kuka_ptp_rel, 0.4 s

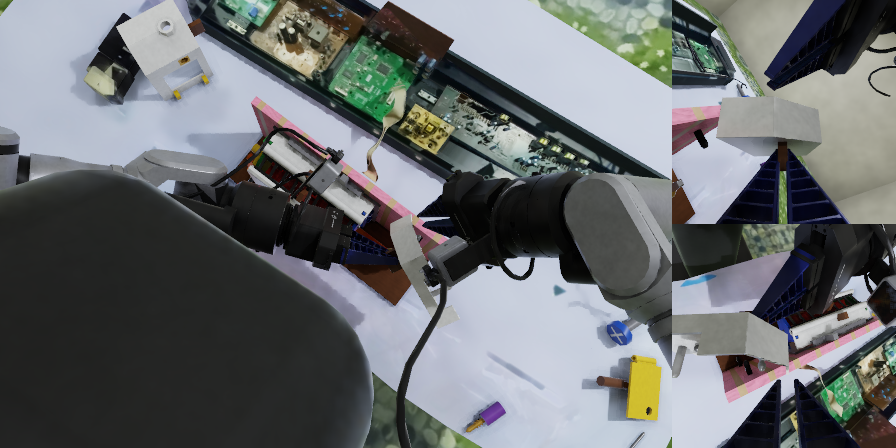R joints -63 -61 67 -94 72 -61 -35, 329 -96 241, -24 52 -82, 37 83 42, 14. L joints -18 34 -61 -84 -6 -31 5, 267 -85 210, 33 -94 -4, -50 -21 84, 8. Camera 145 -71 989, 15 10 -98, 54 -84 0

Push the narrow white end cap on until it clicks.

R: PTP_REL {A1 -0.03, A2 -0.20, A3 -0.12, A4 -0.15, A5 -0.05, A6 -0.07, A7 0.04}
R: GRIP(15.3)
L: PTP_REL {A1 1.63, A2 12.67, A3 0.67, A4 -12.23, A5 -3.06, A6 1.84, A7 2.94}
L: GRIP(0.0)
